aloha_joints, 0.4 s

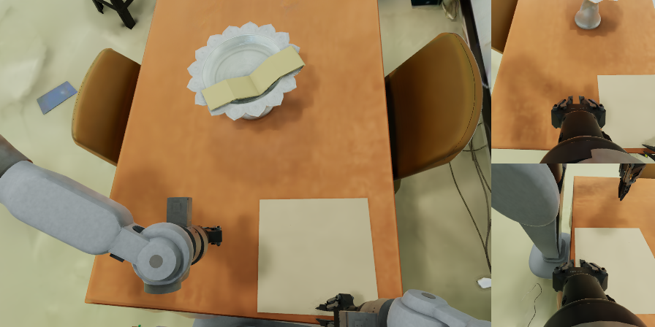R joints 37 1 -137 127 11 -10 -23, 118 -204 18, -2 50 -87, 100 3 0, 19. L joints -18 -65 94 -128 -148 -29 -71, 288 49 73, 31 2 -95, 5 -100 0, 20. Camera 159 -186 849, 36 20 -91, 8 -98 -18
[-0.321, -1.133, 1.634, -2.226, -2.578, -0.508, -1.232, 0.20, 0.650, 0.025, -2.393, 2.225, 0.186, -0.168, -0.395, 0.19]

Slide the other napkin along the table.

[-0.321, -1.133, 1.634, -2.226, -2.578, -0.508, -1.232, 0.20, 0.582, 0.096, -2.370, 2.206, 0.227, -0.154, -0.324, 0.20]
